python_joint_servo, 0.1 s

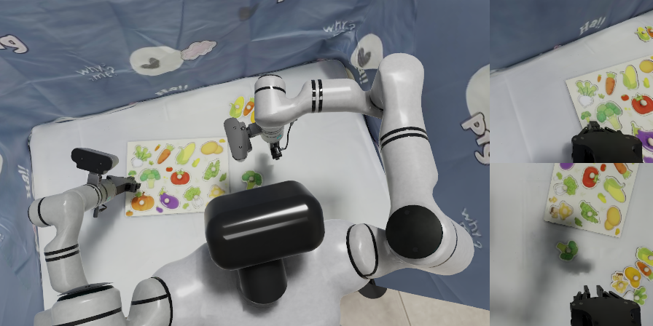R joints 70 89 -140 -89 -105 -89 161, 295 -126 86, 1 -10 -99, 100 5 0, 22. L joints 0 -106 83 102 138 83 -153, 317 284 26, 35 -21 -91, -49 -87 1, 2. Camera 39 17 950, 26 -7 -96, -24 -97 0
right.servo_j([1.229, 1.551, -2.446, -1.552, -1.829, -1.547, 2.816])
right.gripper.move(0.022)
left.servo_j([-0.008, -1.846, 1.457, 1.787, 2.410, 1.453, -2.677])
left.gripper.move(0.002)

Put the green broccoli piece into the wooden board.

right.servo_j([1.189, 1.526, -2.415, -1.517, -1.829, -1.559, 2.876])
left.servo_j([-0.070, -1.841, 1.485, 1.896, 2.434, 1.585, -2.791])
left.gripper.move(0.003)
